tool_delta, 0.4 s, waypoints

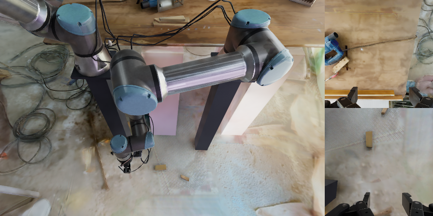R -192 1126 354, 1 100 0, 8 0 -100, 58. L -339 201 1000, 1 89 45, -100 0 3, 88. Camera 607, 0 84 55, 100 0 0

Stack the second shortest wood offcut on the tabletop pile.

R592460674500500500500
